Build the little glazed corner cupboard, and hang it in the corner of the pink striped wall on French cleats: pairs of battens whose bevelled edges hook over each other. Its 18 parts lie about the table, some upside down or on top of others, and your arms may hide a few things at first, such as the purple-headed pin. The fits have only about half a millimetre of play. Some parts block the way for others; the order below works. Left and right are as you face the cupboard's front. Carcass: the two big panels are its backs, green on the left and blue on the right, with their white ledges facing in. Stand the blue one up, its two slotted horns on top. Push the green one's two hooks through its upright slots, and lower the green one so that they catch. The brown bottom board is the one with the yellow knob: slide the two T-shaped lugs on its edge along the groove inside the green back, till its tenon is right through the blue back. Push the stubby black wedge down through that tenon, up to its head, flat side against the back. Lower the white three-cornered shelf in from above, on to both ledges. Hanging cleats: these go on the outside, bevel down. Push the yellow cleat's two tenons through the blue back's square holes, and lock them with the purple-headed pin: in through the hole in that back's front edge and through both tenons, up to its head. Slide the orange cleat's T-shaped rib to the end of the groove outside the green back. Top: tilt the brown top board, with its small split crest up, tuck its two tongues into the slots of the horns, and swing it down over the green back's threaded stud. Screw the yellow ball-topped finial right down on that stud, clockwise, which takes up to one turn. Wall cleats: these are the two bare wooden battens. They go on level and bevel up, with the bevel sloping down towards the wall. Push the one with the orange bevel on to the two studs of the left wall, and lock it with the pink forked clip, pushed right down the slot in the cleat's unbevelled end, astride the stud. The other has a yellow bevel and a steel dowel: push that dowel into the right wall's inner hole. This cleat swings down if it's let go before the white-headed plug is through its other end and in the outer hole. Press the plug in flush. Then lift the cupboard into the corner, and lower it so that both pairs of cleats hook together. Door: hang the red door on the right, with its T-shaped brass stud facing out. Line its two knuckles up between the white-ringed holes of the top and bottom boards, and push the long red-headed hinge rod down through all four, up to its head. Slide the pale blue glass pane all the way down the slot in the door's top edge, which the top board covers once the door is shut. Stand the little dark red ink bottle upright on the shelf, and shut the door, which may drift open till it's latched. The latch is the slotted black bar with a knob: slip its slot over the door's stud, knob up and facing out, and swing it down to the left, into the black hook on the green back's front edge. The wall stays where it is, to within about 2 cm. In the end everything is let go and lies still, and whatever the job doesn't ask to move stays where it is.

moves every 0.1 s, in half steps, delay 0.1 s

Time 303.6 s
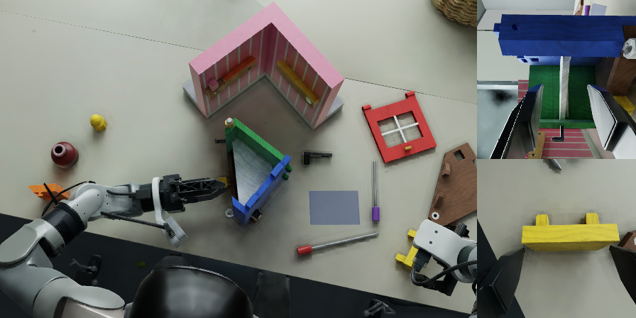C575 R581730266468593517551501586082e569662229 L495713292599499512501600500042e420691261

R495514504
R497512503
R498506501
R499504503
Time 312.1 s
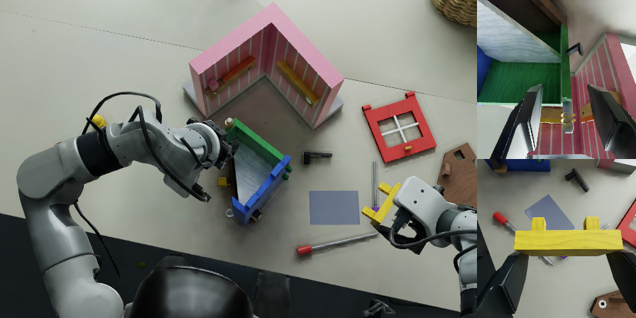C575 R558707285448577537559500581072e568656225 L494702312532587538422501563042e438663286

R406454533512502523490e501514497
R409456519509502520490e502516495
R416458508508500516490e501516491
R422458500508498512490e501516491
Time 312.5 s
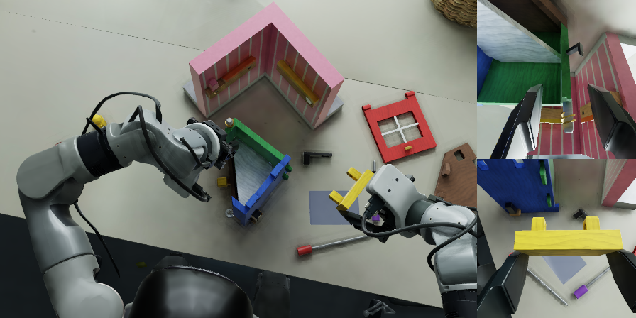C575 R544702289440568542562505579072e568659224 L494702312532587538422501563042e438663286

R429462491507498508490e500514489
R438468482504498505490e500512487
R447472476e500512487
R456478473503498497490e499512485
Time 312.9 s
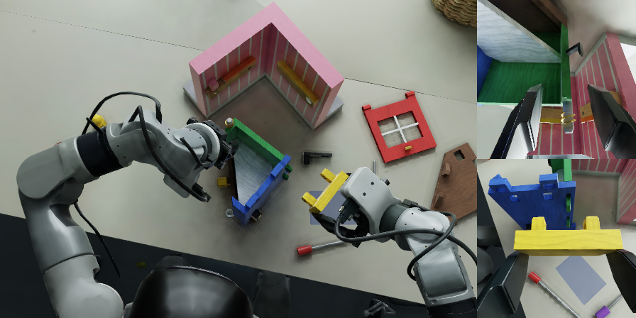C575 R532697286437565543562508578072e568661222 L494702312532587538422501563042e438663286

R464484470502498493490e499510485
R473488471503498490490e500508487
R480494473503500490490e500508487
R485498476503500490490e498508488
